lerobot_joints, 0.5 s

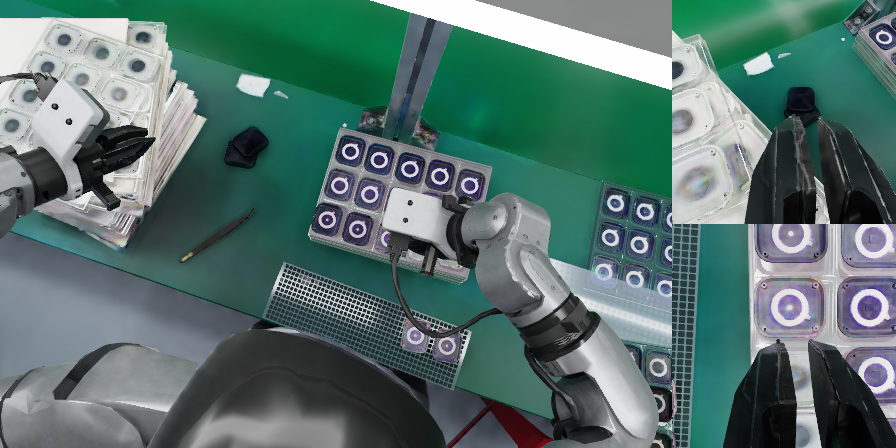R joints -59 -35 52 -8 4 50 66, 256 -16 77, -7 42 -90, 99 16 0, 11. L joints 46 61 67 -30 -60 46 -37, 205 302 194, 76 -27 -59, -34 -94 0, 8. Camera 102 20 720, 20 9 -98, 43 -90 0
{"right_j1.pos": -59.2, "right_j2.pos": -34.9, "right_j3.pos": 52.2, "right_j4.pos": -7.8, "right_j5.pos": 3.7, "right_j6.pos": 50.0, "right_j7.pos": 66.0, "right_grip.pos": 13, "left_j1.pos": 45.8, "left_j2.pos": 60.6, "left_j3.pos": 66.5, "left_j4.pos": -29.7, "left_j5.pos": -59.9, "left_j6.pos": 45.7, "left_j7.pos": -36.7, "left_grip.pos": 10}

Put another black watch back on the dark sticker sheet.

{"right_j1.pos": -61.5, "right_j2.pos": -32.7, "right_j3.pos": 51.9, "right_j4.pos": -3.9, "right_j5.pos": 3.8, "right_j6.pos": 49.4, "right_j7.pos": 66.5, "right_grip.pos": 12, "left_j1.pos": 49.9, "left_j2.pos": 63.5, "left_j3.pos": 72.1, "left_j4.pos": -22.7, "left_j5.pos": -60.2, "left_j6.pos": 48.4, "left_j7.pos": -39.2, "left_grip.pos": 8}
